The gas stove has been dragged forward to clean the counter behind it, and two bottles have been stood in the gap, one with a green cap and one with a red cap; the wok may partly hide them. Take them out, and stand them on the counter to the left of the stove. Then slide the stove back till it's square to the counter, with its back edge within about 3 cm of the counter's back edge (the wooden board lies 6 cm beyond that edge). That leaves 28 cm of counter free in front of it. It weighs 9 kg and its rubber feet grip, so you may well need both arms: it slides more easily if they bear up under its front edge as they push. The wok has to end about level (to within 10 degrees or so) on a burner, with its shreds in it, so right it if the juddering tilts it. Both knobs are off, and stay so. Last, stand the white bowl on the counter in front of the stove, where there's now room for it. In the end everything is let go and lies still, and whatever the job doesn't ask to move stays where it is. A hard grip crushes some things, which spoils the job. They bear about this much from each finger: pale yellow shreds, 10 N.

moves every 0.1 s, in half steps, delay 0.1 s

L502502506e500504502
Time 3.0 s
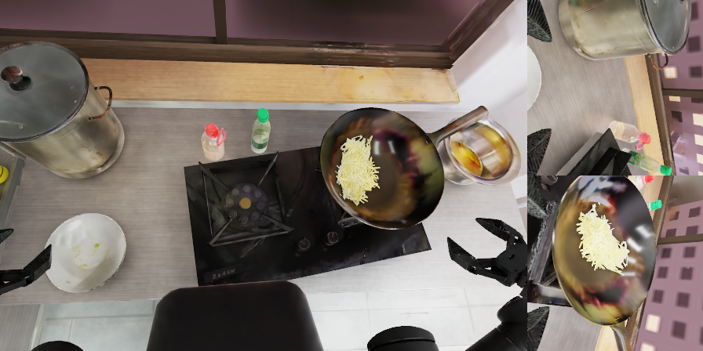C570 R638688286460556572587499549095e596673192 L392693278529559575594498465095e419660160

L507510520502498496500e501512512
L517520541505498492500e500524524
L531532562507496487500e501534536
L544538581509496483500e502542550
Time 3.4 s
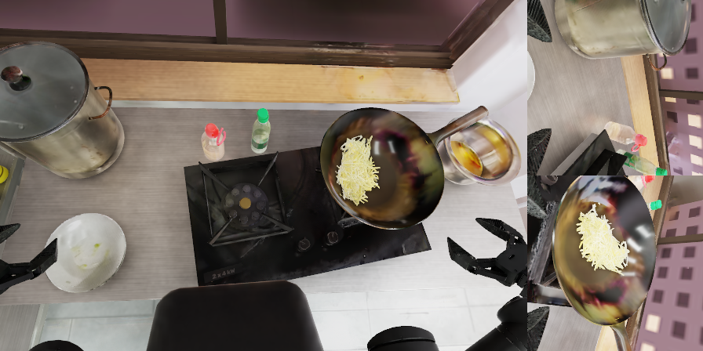C570 R638688286460556572587499549095e596673192 L394697285530556578594495467095e419664164

L561544598509498481500e501550564
L576546613509500481500e501552576
L595546626507502481500e500552586
L612544630505504482500e501548596
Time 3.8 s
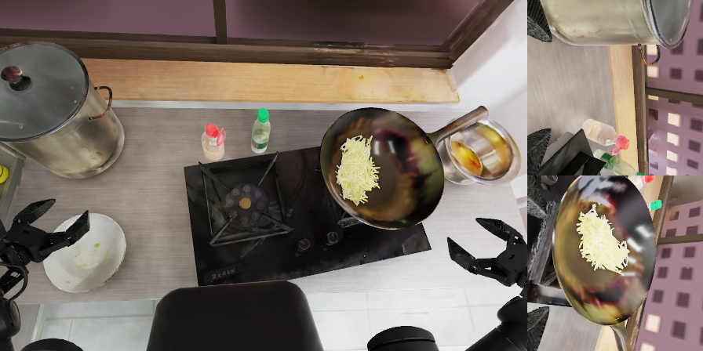C570 R638688286460556572587499549095e596673192 L405706303534548581594486469095e420672175

L630538631503508486500e503544602
L644534630501510490500e506536608
L649526624500512496500e506528610
L650522612500516502500e506520610
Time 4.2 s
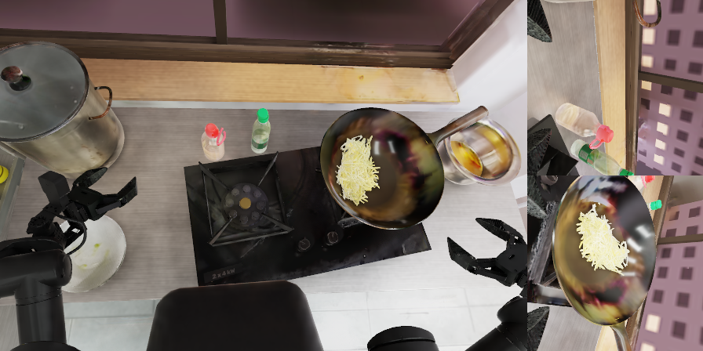C570 R638688286460556572587499549095e596673192 L434715331541545579591478465095e421680197

L647516600500516506500e506512606
L639514586499514510500e505504602
L625510571499514516500e505496594
L609508560501514518500e504492586
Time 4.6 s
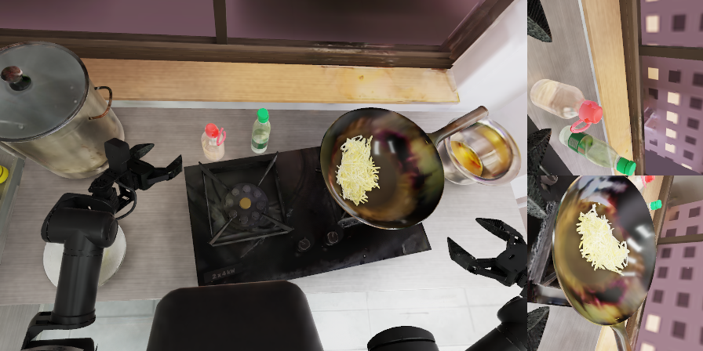C570 R638688286460556572587499549095e596673192 L458719347545548575589483458095e422682215

L590508550503512520500e505488574
L569510539503510520500e505488564
L550506528501508516500e502488550
L532504522501506514500e501490538
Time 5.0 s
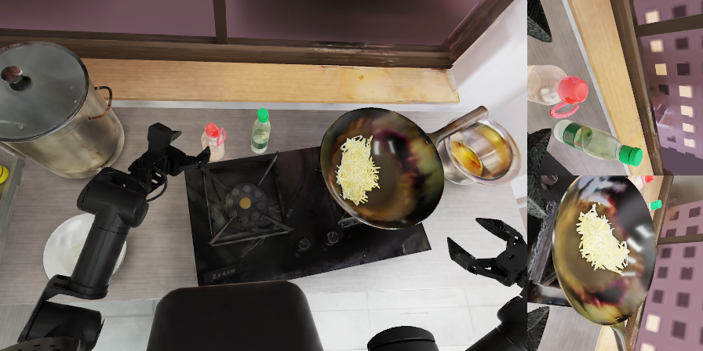C570 R638688286460556572587499549095e596673192 L474721356543553573587495451095e423681228

L519502515503504508500e500492522
L506502506e499496508
hold
hold
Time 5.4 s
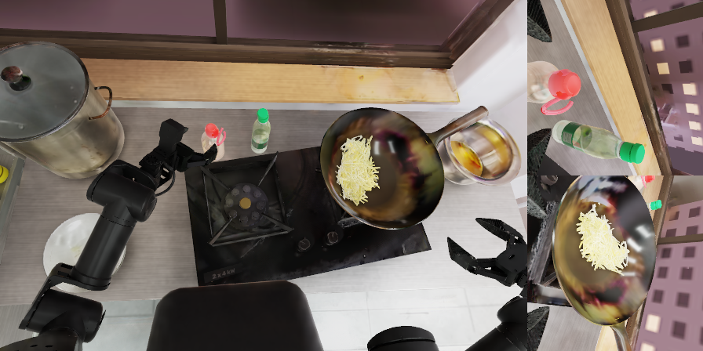C570 R638688286460556572587499549095e596673192 L478722359543554573586500449095e423679233

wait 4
L505508508
L509514517
L514518521
L516516521
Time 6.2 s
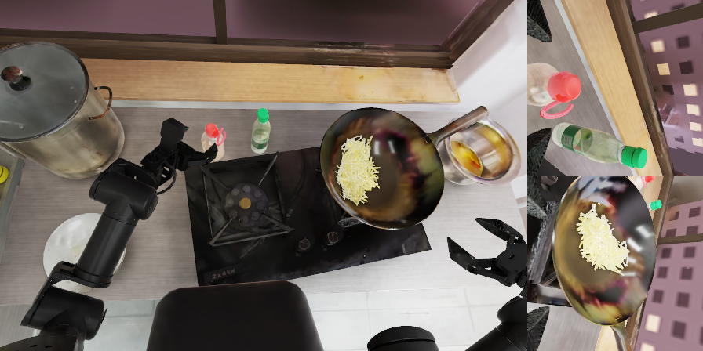C570 R638688286460556572587499549095e596673192 L478724361542554573586500450095e424679234

L511514515
L513512517
L515514519
L518514521
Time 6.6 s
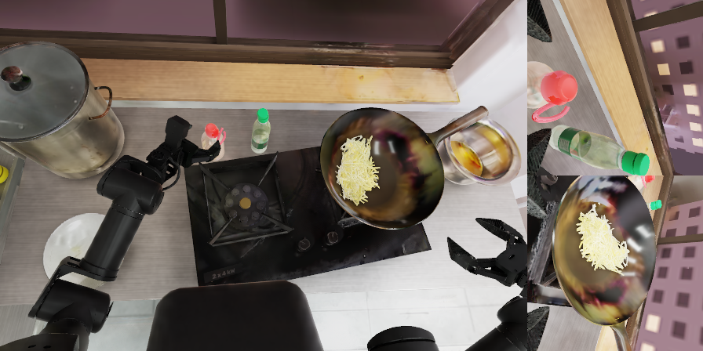C570 R638688286460556572587499549095e596673192 L480727364542554573586500450095e426679238

L516516521e504488528
L513512517e500488524
L503506510500500502460
L500500504500500502460
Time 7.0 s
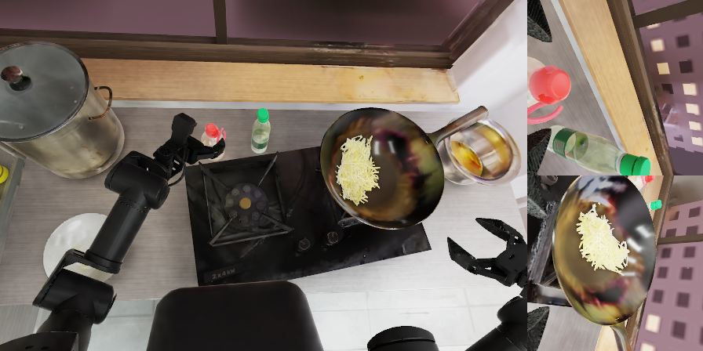C570 R638688286460556572587499549095e596673192 L482730368542554573586500450091e428677242

L502500500500500500460
L502500500500500500460
L500500500500500500470
L500500500500500500480
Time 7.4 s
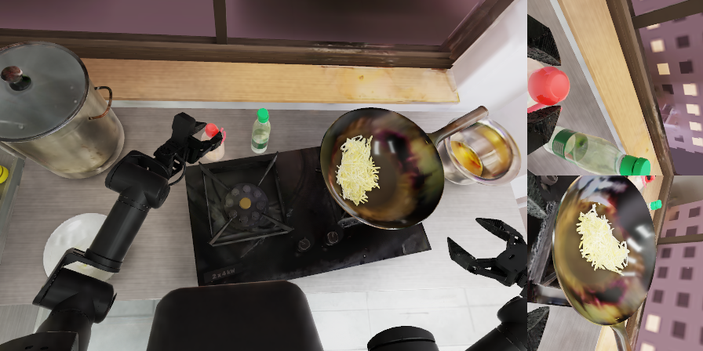C570 R638688286460556572587499549095e596673192 L482730368542554573586500450048e428677242

L502500500500500500485
L500500500500500500485
L500500500500500500485
L486468499500498500490
L472438498500496500490
L446422504502492500490
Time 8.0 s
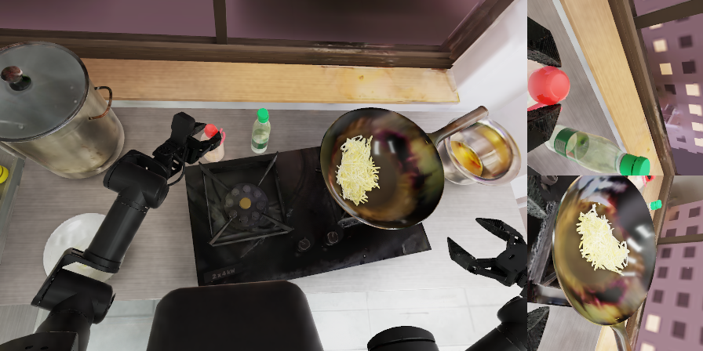C570 R638688286460556572587499549095e596673192 L481727367542555572587500450046e426677241

L432430503502490500490
L424438501502490500490
L426438501502490500490
L424438499502490500490
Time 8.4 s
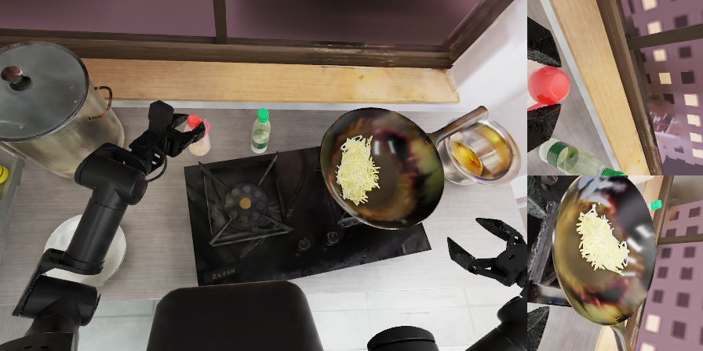C570 R638688286460556572587499549095e596673192 L467713367536555575590500457046e419675239

L426436499502490500490
L452460501502494500490
L484482503
hold
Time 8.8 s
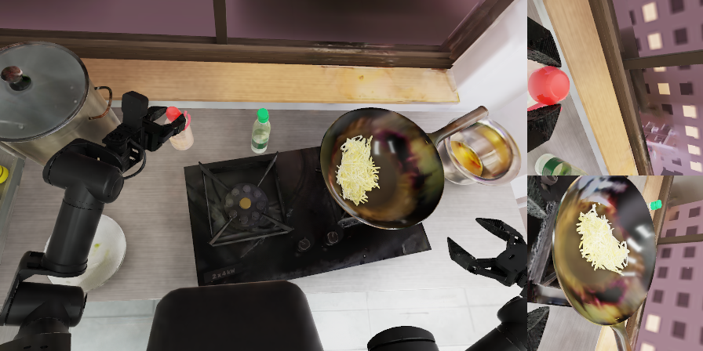C570 R638688286460556572587499549095e596673192 L457705367533555577592500461046e415674238

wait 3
L496502494500498500490e499502492
L481520481500494498490e494508472
L459540461500488498490e488516443
L439560436500482498490e480518413
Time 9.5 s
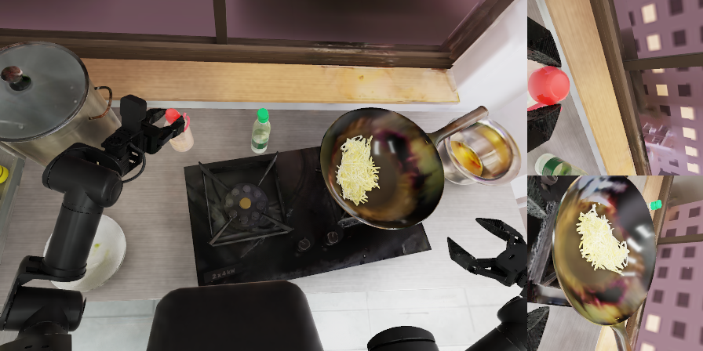C570 R638688286460556572587499549095e596673192 L455707365532554578593499463046e414675234

L428568417498478498490e476514393
L417570402496474500490e473504382
L412560394498474500490e473494378
L414552390498476502490e473482378
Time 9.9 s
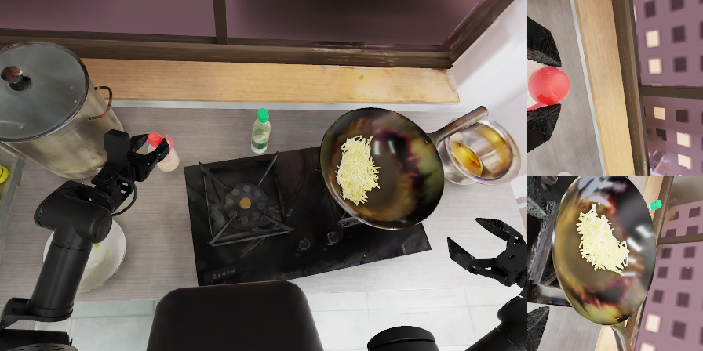C570 R638688286460556572587499549095e596673192 L438719347517553583598498481046e409676212

L420544393496476502490e474474390
L433530407496480502490e479470409
L449518427496486504490e483472431
L469510454498492502490e489482459
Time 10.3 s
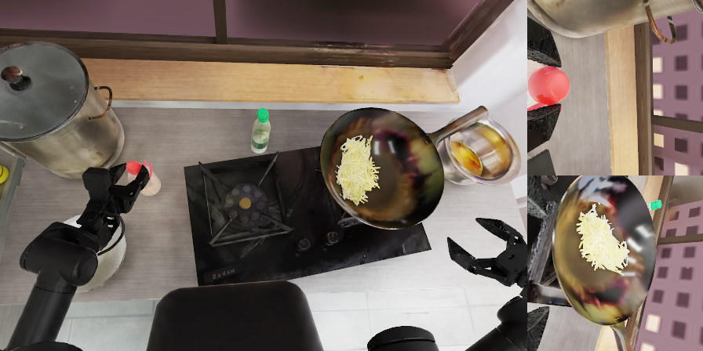C570 R638688286460556572587499549095e596673192 L425725329504554584600500495046e405672195

L489504481e497492482
L496502494
hold
hold
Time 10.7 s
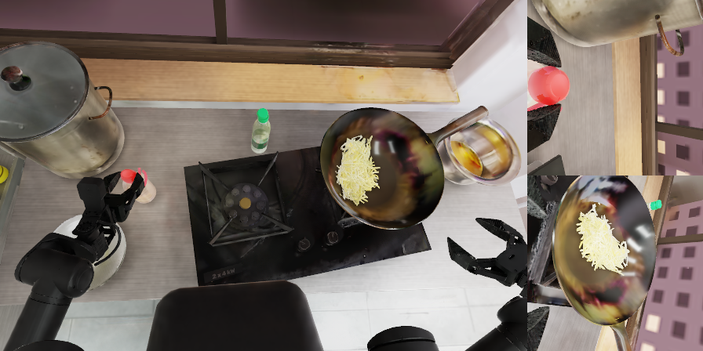C570 R638688286460556572587499549095e596673192 L424726326504555584600499496046e404671191

hold
L498506500
L498516500
L500522498
L504520498
L504516500
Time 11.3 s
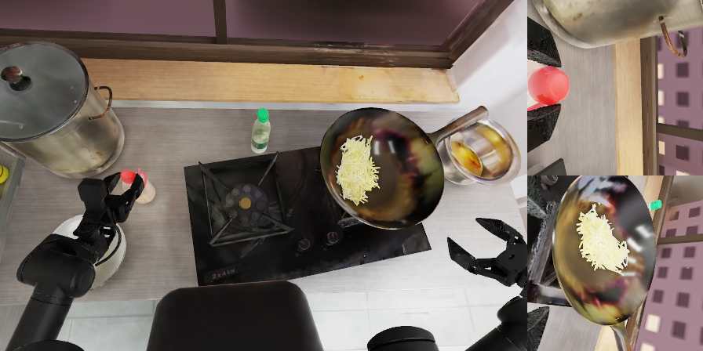C570 R638688286460556572587499549095e596673192 L423728326503554584600500496046e405671191

L504516500
L502510500500500500535
L502504500500500500535
L502504500498500500529
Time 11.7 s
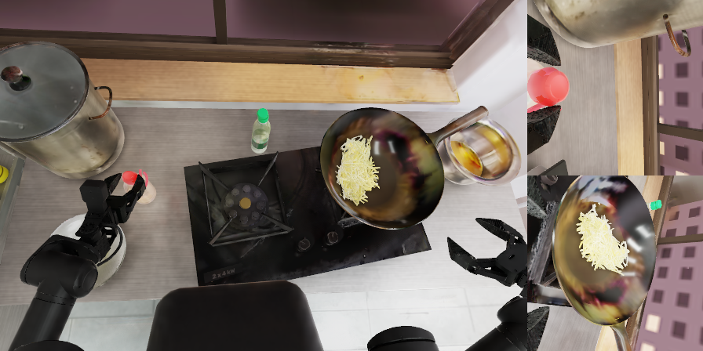C570 R638688286460556572587499549095e596673192 L423729326503554584600500496058e405671191

L504506500498500500513
L504504500
L502504498
hold
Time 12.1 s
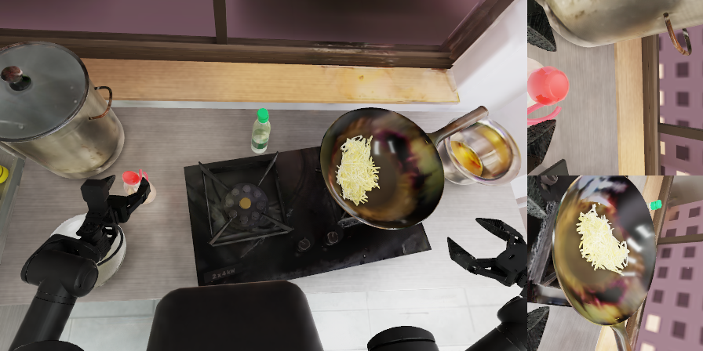C570 R638688286460556572587499549095e596673192 L423730327503554584600500496080e405671191

hold
L501456488
L502408478
L526386494502512502514
L549396507502522502514
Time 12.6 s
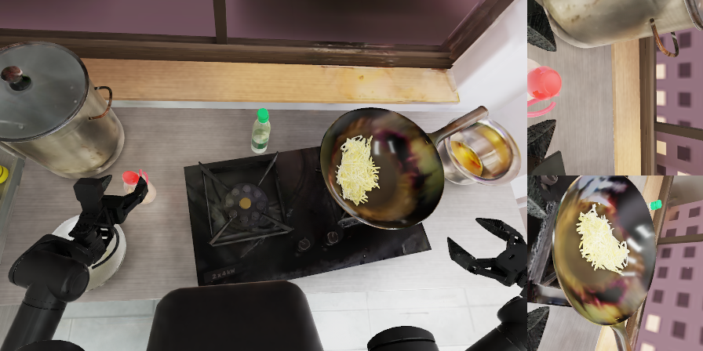C570 R638688286460556572587499549095e596673192 L425719324504555583600499495081e403669190

L568400521504528502512
L576404529504532502506
L546440521502520502500
L513472513504506502500
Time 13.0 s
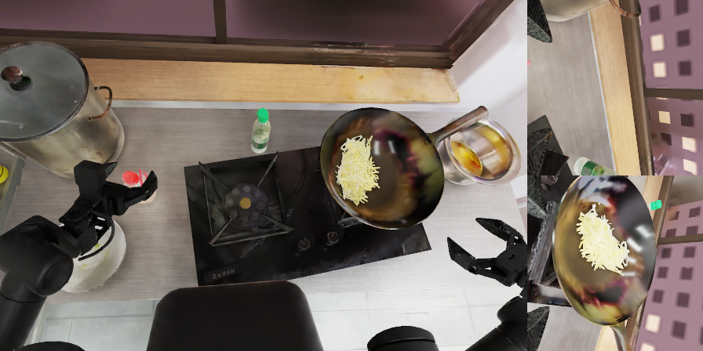C570 R638688286460556572587499549095e596673192 L438701327520555581597500476094e397666196

hold
hold
hold
hold
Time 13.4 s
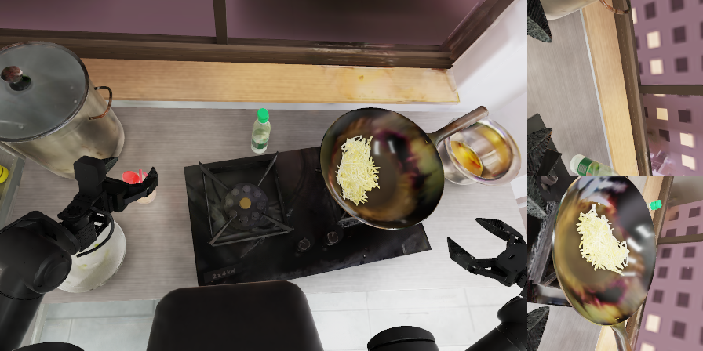C570 R638688286460556572587499549095e596673192 L438700328520554582597500476094e397666199

L502504504498500498500e502504504
L509516519498500494500e511514517
L523528540499502490500e527530534
L544542561499504488500e542540553
L572548577499506486500e553546574
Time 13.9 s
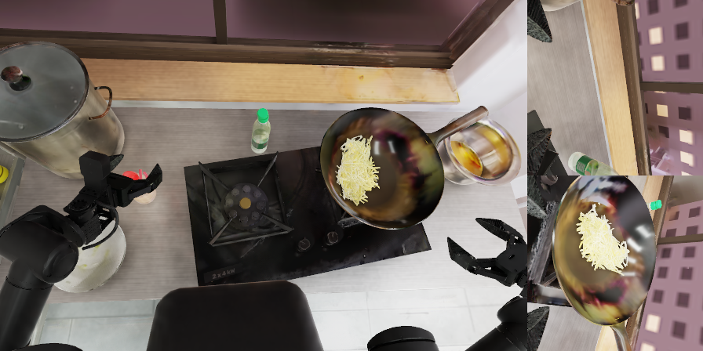C570 R638688286460556572587499549095e596673192 L441705333523554581597496475094e400670203

L605546589499512484500e565544594
L637538592499520486500e572536609
L665526592501526492500e577522623
L685512587502532498500e581508629
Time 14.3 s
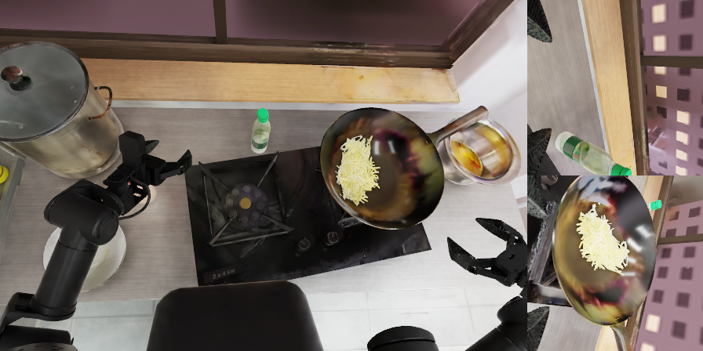C570 R638688286460556572587499549095e596673192 L463715349536553577593487465094e413677221

L690498577504536504500e581492629
L679484565507536508500e577478619
L658480551507534512500e570468603
L629478539507528516500e558466586
